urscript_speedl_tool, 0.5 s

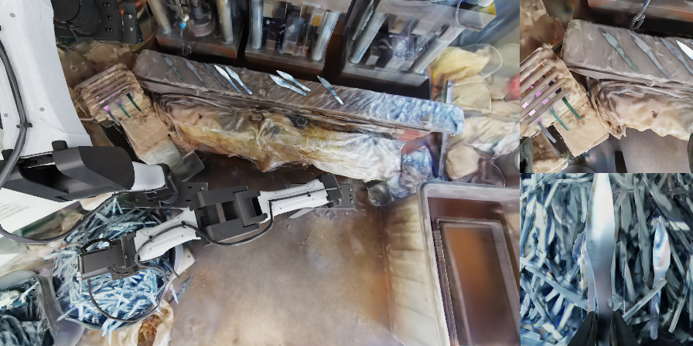R -381 749 -56, -56 81 -15, -25 1 97, 11. L -282 385 408, -2 87 50, 100 1 1, 98. Camera 1216, 5 96 29, 100 -5 0

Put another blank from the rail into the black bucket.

speedl(in_tool([-0.038, -0.002, 0.074, 0.00, 0.00, 0.00]), a=5) # right
rq_move(255) # right
speedl(in_tool([0.000, 0.000, 0.000, 0.00, 0.00, 0.00]), a=5) # left
rq_move(0) # left
